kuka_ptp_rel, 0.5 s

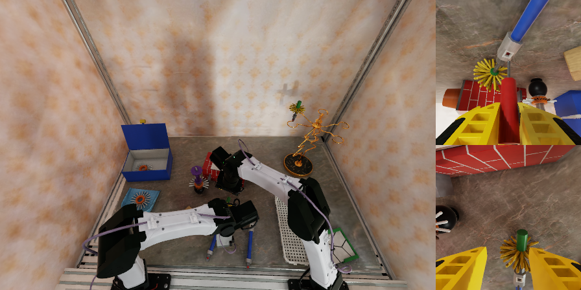R joints 44 122 106 -63 2 63, 333 8 106, 17 10 -98, -31 -94 -15, 42. L joints -62 98 71 -53 -32 108, 219 30 118, 55 8 -83, -15 99 0, 16. Camera -86 24 823, 69 3 -72, 4 -100 -1

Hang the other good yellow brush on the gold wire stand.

R: PTP_REL {A1 0.06, A2 0.22, A3 0.38, A4 -0.20, A5 0.17, A6 -0.12}
R: GRIP(42.9)
L: GRIP(0.0)
